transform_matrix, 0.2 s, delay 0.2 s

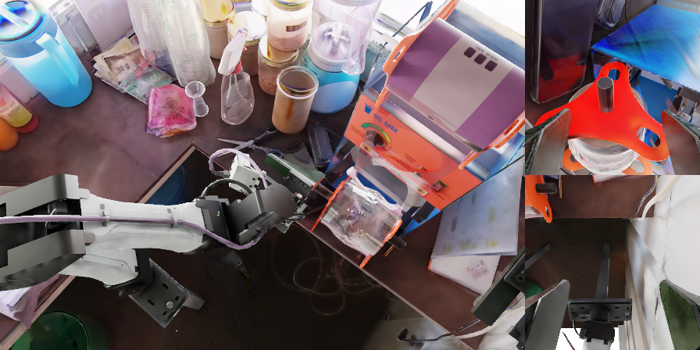R 274 -274 302, 45 0 -89, -1 -100 0, 87. L 334 55 94, 86 -1 -52, 52 -2 86, 87. Camera 77 -30 798, 30 23 -92, 61 -79 0
right matrix: 0.894 -0.010 0.449 0.274 -0.010 -1.000 -0.003 -0.274 0.449 -0.002 -0.894 0.302; gripper: 0.087
left matrix: 0.014 0.518 0.855 0.334 1.000 -0.016 -0.007 0.055 0.010 0.855 -0.518 0.094; gripper: 0.087

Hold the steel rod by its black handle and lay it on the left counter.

left matrix: 0.012 0.516 0.856 0.337 1.000 -0.019 -0.002 0.052 0.015 0.856 -0.517 0.093; gripper: 0.056
